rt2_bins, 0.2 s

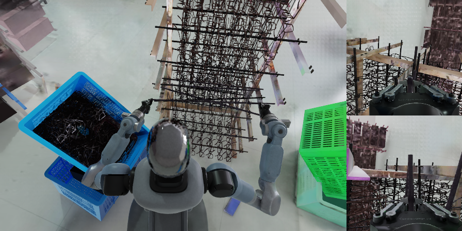R 505 -579 792, 90 -16 -41, -42 -3 -91, 13. L 580 120 730, 88 -33 -32, 36 4 93, 13. Camera -199 -2 1676, 57 -2 -82, 0 -100 2

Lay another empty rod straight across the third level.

0 106 126 130 127 123 125 255 117 125 127 127 122 125 255
